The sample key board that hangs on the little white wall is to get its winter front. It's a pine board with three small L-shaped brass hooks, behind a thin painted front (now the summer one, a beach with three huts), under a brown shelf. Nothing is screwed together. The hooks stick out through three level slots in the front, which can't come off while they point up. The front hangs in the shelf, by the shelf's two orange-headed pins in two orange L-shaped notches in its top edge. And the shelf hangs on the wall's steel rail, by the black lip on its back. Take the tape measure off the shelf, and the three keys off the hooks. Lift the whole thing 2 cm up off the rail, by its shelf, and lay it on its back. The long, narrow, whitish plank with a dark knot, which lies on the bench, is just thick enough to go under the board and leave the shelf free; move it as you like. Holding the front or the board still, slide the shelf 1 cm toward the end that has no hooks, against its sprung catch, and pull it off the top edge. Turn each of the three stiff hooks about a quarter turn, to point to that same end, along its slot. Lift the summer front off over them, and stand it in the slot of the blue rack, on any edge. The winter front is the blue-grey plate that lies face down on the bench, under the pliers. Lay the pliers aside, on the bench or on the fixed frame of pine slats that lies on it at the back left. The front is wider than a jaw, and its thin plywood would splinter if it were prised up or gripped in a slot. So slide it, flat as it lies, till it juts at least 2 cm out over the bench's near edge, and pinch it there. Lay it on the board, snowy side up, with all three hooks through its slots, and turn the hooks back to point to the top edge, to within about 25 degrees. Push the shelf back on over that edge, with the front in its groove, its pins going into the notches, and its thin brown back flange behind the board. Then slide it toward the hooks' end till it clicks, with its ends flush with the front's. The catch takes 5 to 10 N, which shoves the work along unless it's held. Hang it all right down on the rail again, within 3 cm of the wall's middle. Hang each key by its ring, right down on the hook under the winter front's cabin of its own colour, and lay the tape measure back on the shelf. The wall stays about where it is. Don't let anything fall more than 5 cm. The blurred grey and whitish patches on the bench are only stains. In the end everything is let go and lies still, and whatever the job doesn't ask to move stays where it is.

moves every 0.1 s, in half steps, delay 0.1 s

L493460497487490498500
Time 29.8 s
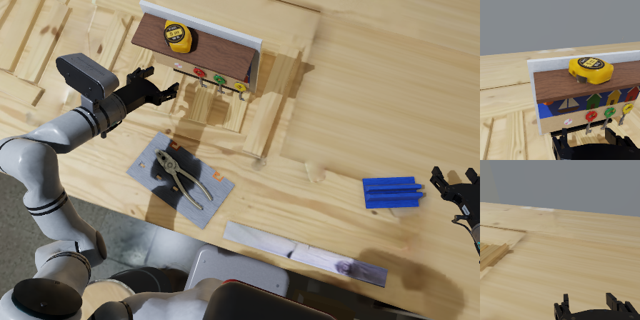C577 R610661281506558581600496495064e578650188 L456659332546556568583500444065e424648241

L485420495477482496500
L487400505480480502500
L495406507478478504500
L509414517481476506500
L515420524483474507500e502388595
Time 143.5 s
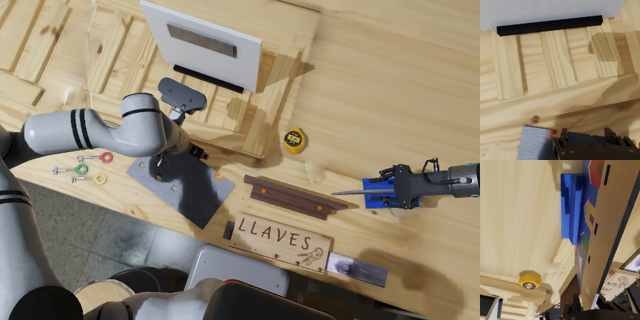C577 R570666271436577501504505400033e604590223 L468693300507599513589500454064e412600277

L520502490500512500500
L517500493502510500500
L515500493500510500500
L513502493500510500500
L513502493500508498500
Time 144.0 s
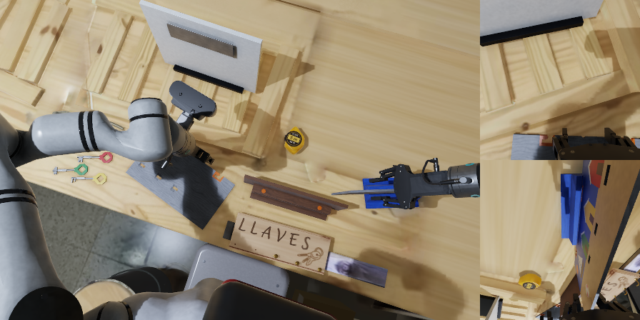C577 R570666271436577501504505400033e604590223 L472693298508599513584500445064e414601278

L513502491500508500500
L509502494
L505502495
hold
hold
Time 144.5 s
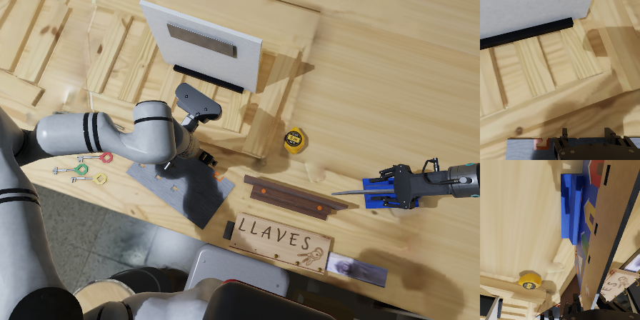C577 R570666271436577501504505400033e604589223 L474693297509599513582500442064e416601279

hold
R500470500 L500514500
R498440498 L500528500
R498452502 L500520500
R483458505502496498500 L499512496
R467450506502496498500 L497510494
R459440512506494497500 L494512491
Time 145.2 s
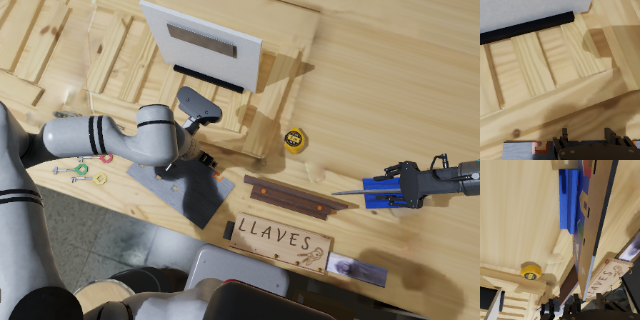C577 R567656271436577500504504400033e604583222 L473697297509599513581501442064e416603278

R459442510506496497500 L493508485498502500500
R455440511506496497500 L490504480496504501500
R453440511506496497500 L486502478496506501500
R467458508506496497500 L487500486
R466460504506496497500 L489500484498504502500
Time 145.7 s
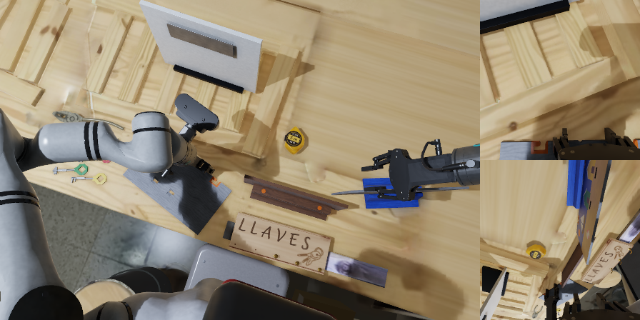C577 R556642273438579501507506400033e602573221 L471698293509599511580500439064e414604277

R458452504505496495500 L488500480
R448442506507496497500 L483502477498504502500
R464458505506496497500e495486497 L485502485
R466460502507496497500e495488497 L487500486498504502500
R459458500505498495500 L486500482496506503500
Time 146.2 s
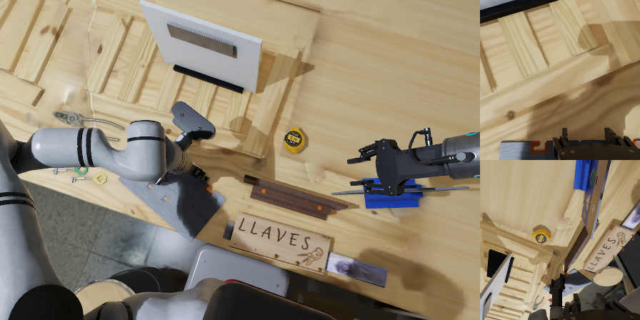C577 R546631274440580502509510401033e600567220 L469698289508599510577500437064e412603276

R451446499507498497500 L483502477496506503500
R464460503507496497500 L487502484
R465460498507498497500 L487500486498504502500
R461458497507498497500 L487500484
R459456498507496497500 L486500482498504502500
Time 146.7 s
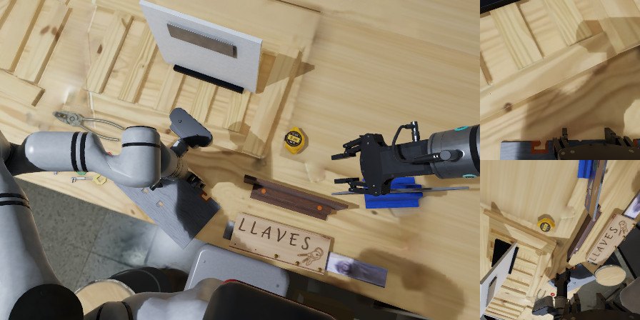C577 R536620273443582506510514402033e597561219 L467698284507599508574500433064e410603275

R467466498506498497500 L489500486498504502500
R475474499 L492500489
R488486500 L493492495
R494492501 L496484503
R498496500 L499480506
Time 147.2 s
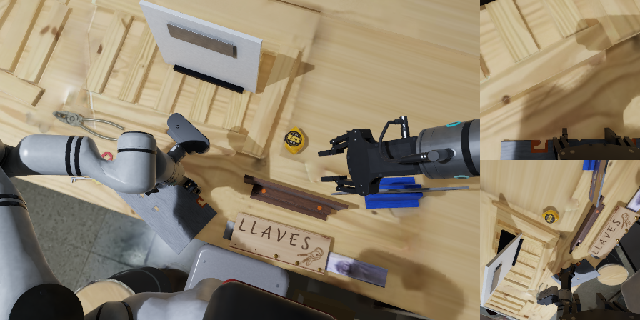C577 R531614273444583508511517402033e595557219 L465697282506600507573500432064e409602275

L501482504
L498486502
L500486502
L501486504
L501486504
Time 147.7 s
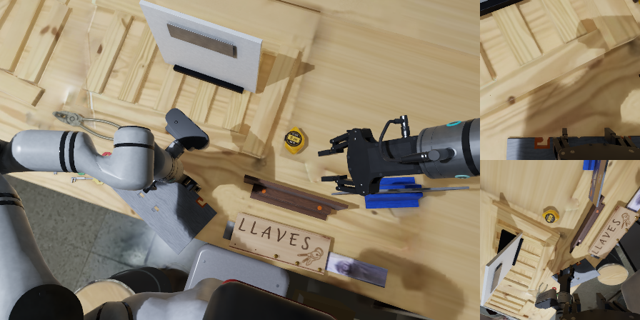C577 R530614273444583508511517402033e595557219 L465693282506600507573500432064e409599275

L498492502
hold
hold
hold
L495494495494494489462
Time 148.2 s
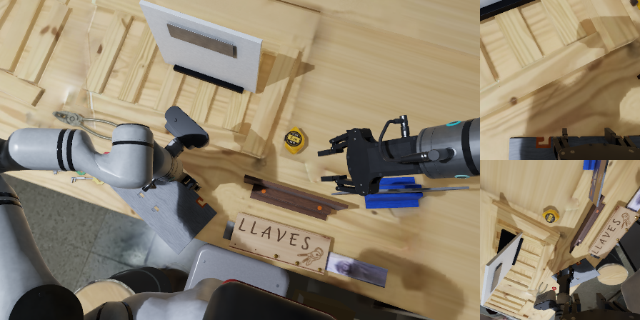C577 R530614273444583508512517402033e595557219 L465692283506600507573500432064e407597274

L492490491487486476462
L482492489484478470473
L479492488486478470492
L476492482486476470500
L478492480488476470500
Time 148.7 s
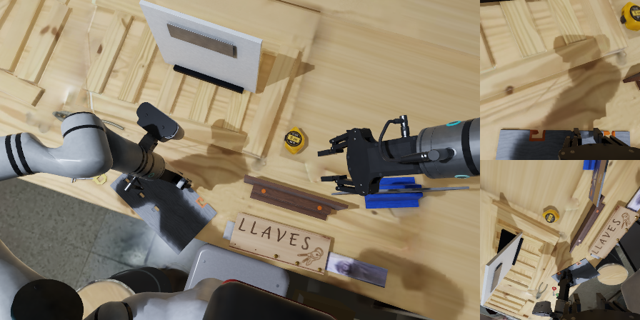C577 R530614273444583508512517402033e595557219 L464689280529596499577476441027e394595262

L477494478489474472500
L479494475489474472500
L478494472490474471500
L478494468490472469500
L476496462490472471500
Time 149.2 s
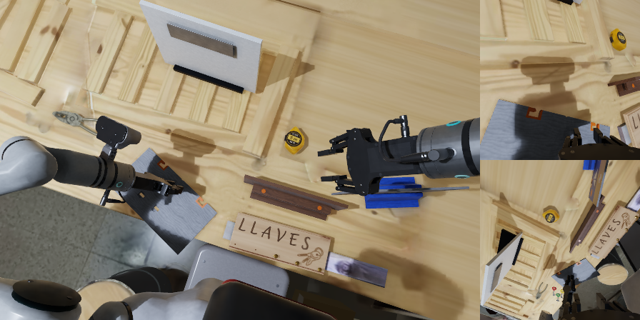C577 R530614273444583508512517402033e595557219 L460686274554584500576451458027e382594240

L480496459490470471500
L479496455492470471500e497536378
L479496455492470471500e509540376
L480496451492468471500
L482494450494468471500
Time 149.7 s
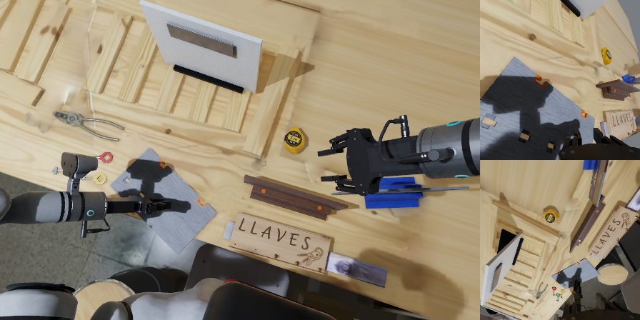C577 R530614273444583508512517402033e595557219 L454685264573568511568431477027e381601213

L482494450497468472500
L483494452499468472500
L485498452499466474500
L487502454499466474500
L491508455499466474500
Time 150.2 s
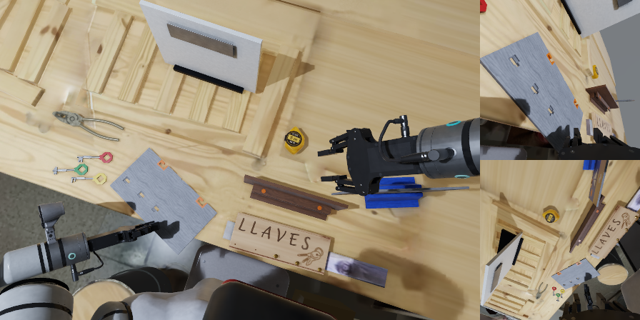C577 R530614273444583508512517402033e595557219 L450684251581549531554416493027e391608188

L496512458499468474500
L503518463499468476500e569550454
L508522466499466476500e572554462
L517526470502466477500
L518528476502466477500
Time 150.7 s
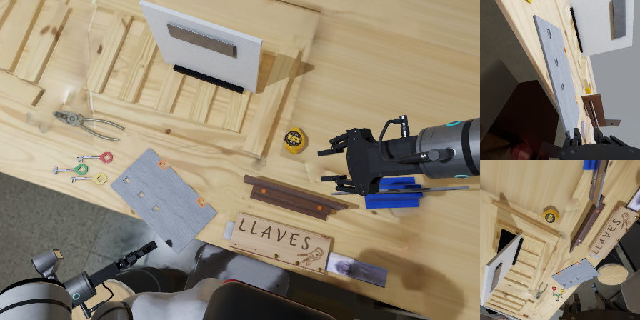C577 R530614273444583508512517402033e595557219 L449689241577533554535407506027e407618177

L521528482502468477500
L522524490501474482500
L521516494501480485500
L512508498500488492500
L512506500500490492500
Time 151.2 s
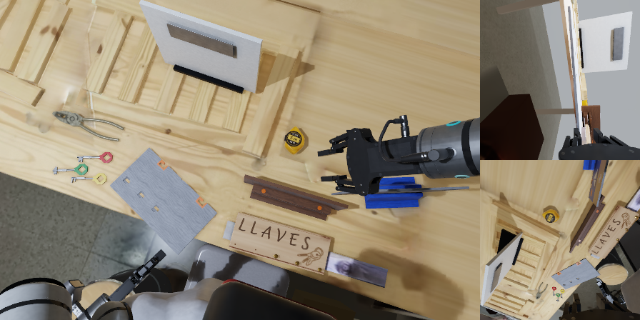C577 R530614273444583508512517402033e595557219 L453695237567522571520403511027e418629176

L510508498501490494500
L512510498501490494500
L510508498499490494500
L510508498499490492500
L509508496501490494500
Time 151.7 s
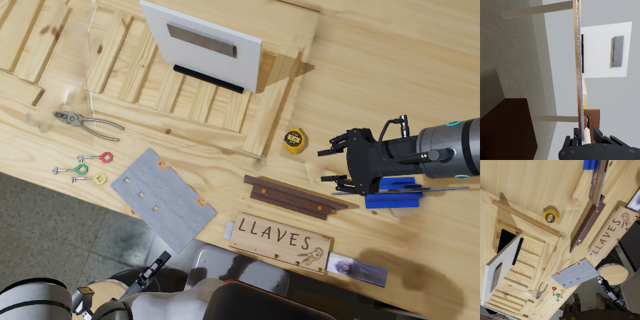C577 R530614273444583508512517402033e595557219 L455697236562519576513402513027e422633178

L510506500501492494500
L507502503501496496500
hold
hold
hold
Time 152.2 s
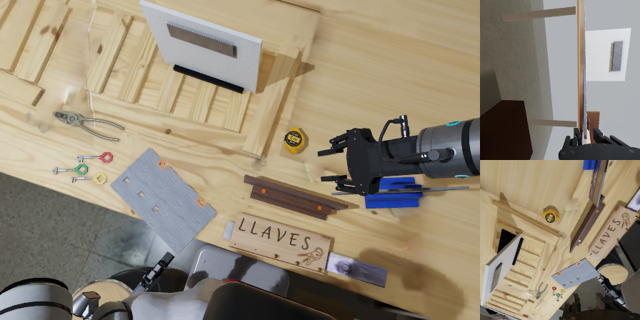C577 R530614273444583508512517402033e595557219 L456698235559516579510401513027e424636180

hold
L506500509
L514500518504498497500
L510500510
L510498512504500497500
L509500513
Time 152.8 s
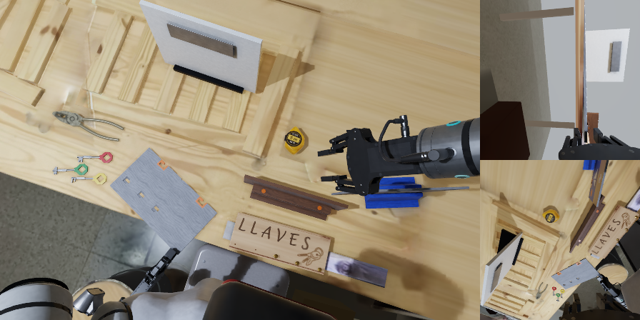C577 R530614273444583508512517402033e595557219 L458698238559514580508401511027e425637181

L511500514504500497500
L507500507
L505500507
L506500509502500498500
L508500511
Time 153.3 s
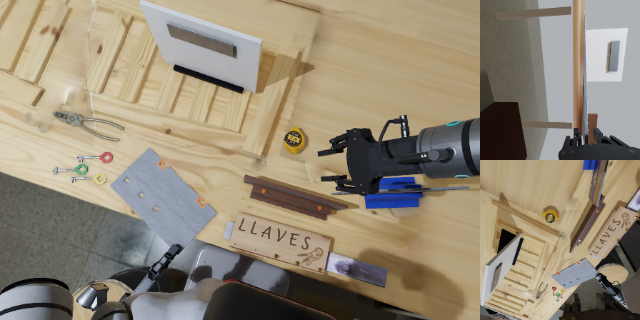C577 R530614273444583508512517402033e595557219 L460698240559512580507401509027e426639182

L510498512504500497500
L505500507e491504508
L503500504500500500474e491500504
L496502501498500500474
L498502498500500500485
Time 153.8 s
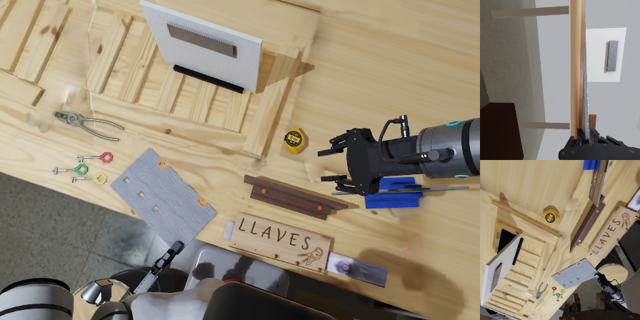C577 R530614273444583508512517402033e595557219 L461697242559509580506400507011e425640184

L499504496498500500495
L500504498498500500495
L500506498498500500495
L500506498
L500506498
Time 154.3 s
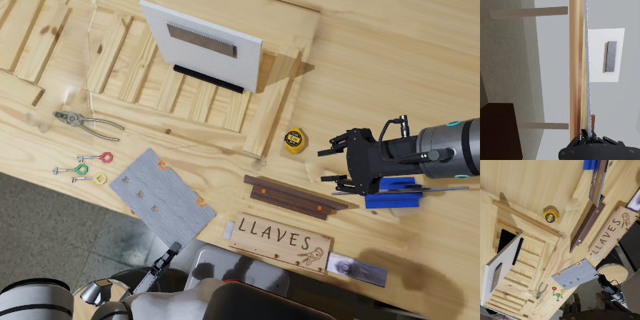C577 R530614273444583508512517402033e595557219 L461697242559508580505400507006e425639184

L500506498
L500506498
L500506498
L500506498
L500506498
L500504498
L498486502
L495466505
L495460507503508506496
L502460512506516511496
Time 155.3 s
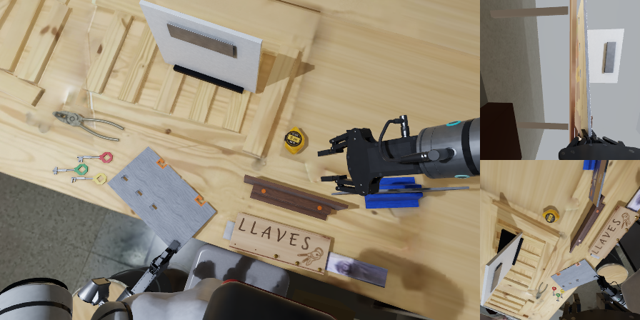C577 R530614273444583508512517402033e595557219 L461693244560510580506400508005e424635179

L514460520511524514496
L521464523514530518496
L523466526516532519496
L523464526516532519496
L525464526514534520496
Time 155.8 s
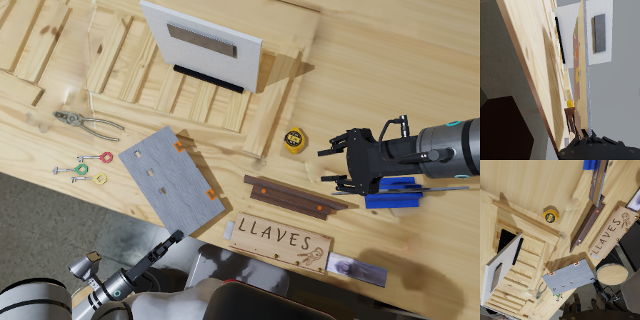C577 R530614273444583508512517402033e595557219 L465685250574512566521402495005e416628177

L527464525514534520496
L527464523516534521496
L527462523516532521496
L527462523516532521496e457488533
L529464523514534522496e457492541
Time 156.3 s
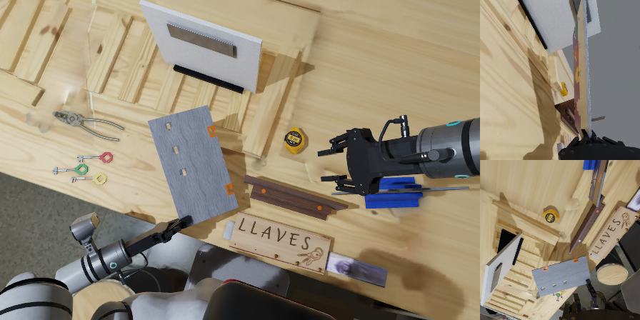C577 R530614273444583508512517402033e595557219 L471677257587521545535409476005e403623183

L531464523516534521496
L532464520516534521496
L532466518517532523496
L530466519517532525496
L530466519517532525496
